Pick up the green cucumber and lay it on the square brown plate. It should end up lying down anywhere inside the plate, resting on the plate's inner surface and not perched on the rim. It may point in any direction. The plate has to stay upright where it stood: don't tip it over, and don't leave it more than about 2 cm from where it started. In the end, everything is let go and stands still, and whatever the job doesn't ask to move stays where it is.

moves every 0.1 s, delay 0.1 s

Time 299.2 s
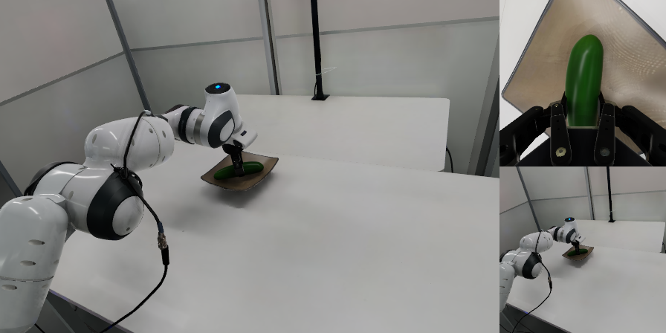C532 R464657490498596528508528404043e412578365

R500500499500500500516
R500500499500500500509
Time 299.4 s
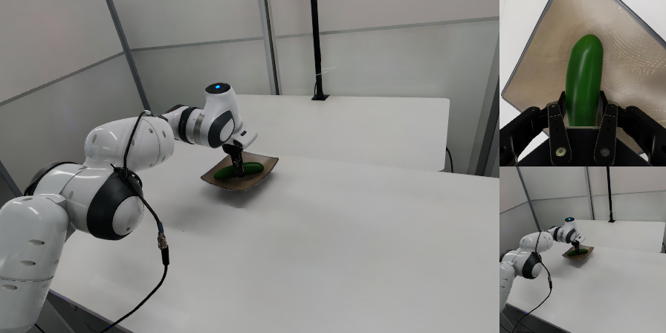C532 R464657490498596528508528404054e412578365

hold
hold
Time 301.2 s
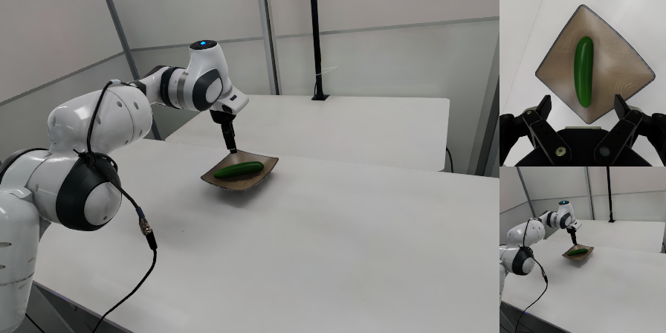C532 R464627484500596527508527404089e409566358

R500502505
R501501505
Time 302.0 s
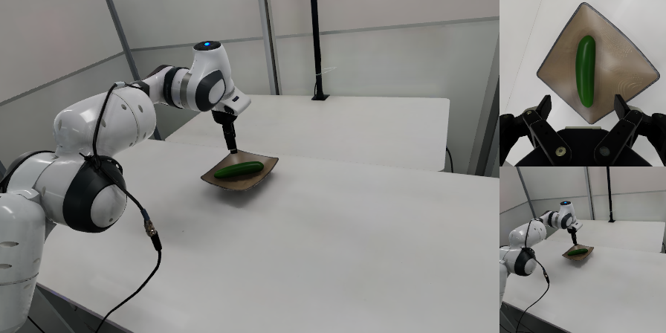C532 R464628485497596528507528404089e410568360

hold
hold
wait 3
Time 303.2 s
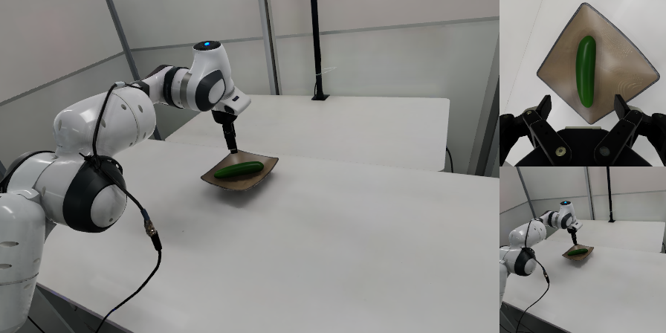C532 R464628485497596528508528404089e410568360

done
